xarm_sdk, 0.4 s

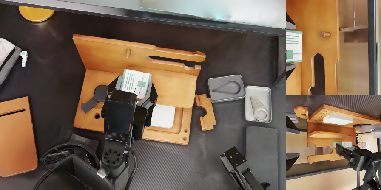R 274 -104 100, 78 63 0, 0 0 100, 34. L 390 116 115, 92 -2 -40, -3 -100 -1, 61. Camera 141 56 834, 30 5 -95, 17 -99 0
right.set_servo_cartesian([273.8, -103.8, 100.4, 90.2, -0.1, 128.8])
right.set_gripper_position(270)
left.set_servo_cartesian([389.9, 116.3, 114.5, -179.3, -66.5, -2.3])
left.set_gripper_position(486)

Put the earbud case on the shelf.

right.set_servo_cartesian([273.8, -103.6, 100.5, 90.2, -0.1, 128.9])
right.set_gripper_position(281)
left.set_servo_cartesian([393.9, 68.1, 112.7, -179.5, -67.3, -0.4])
left.set_gripper_position(338)
